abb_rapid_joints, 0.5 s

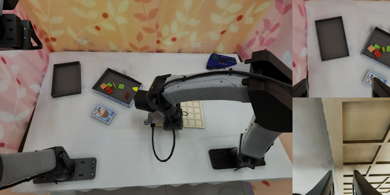R joints 62 112 70 -72 9 -20, 140 -103 21, -4 -42 -91, 99 -11 1, 22. L joints 12 77 99 -83 7 11, 282 346 305, 49 -3 -87, -2 -100 2, 70. Camera -52 59 595, 48 -7 -87, -7 -100 4
T_ROB_R: MoveAbsJ [61.9,111.9,70.5,-71.7,9.3,-19.5], vmax, fine, tool0;
T_ROB_R: g_MoveTo 22.0;
T_ROB_L: MoveAbsJ [11.7,77.2,98.7,-82.8,7.3,10.7], vmax, fine, tool0;
T_ROB_L: g_MoveTo 70.2;

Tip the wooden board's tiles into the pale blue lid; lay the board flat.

T_ROB_R: MoveAbsJ [54.2,95.0,76.1,-87.3,10.2,-15.5], vmax, fine, tool0;
T_ROB_R: g_MoveTo 22.4;
T_ROB_L: g_MoveTo 70.9;
